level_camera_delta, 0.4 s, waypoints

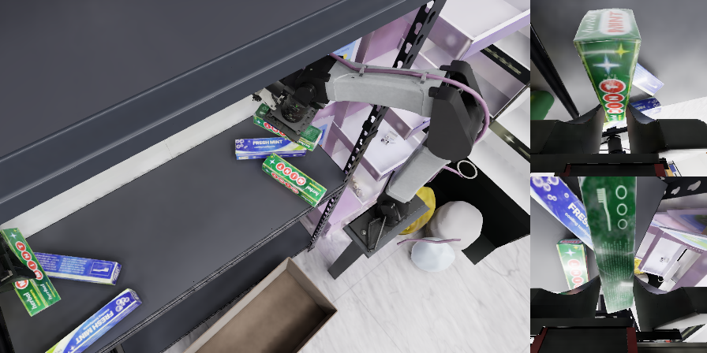R 82 681 500, -14 92 35, 55 -22 80, 51. L -497 669 122, 2 95 32, 85 -18 50, 32. Camera 795, 0 88 47, 100 0 0

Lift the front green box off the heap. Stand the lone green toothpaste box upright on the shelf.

R493486503502500504460 L493484511506500505468
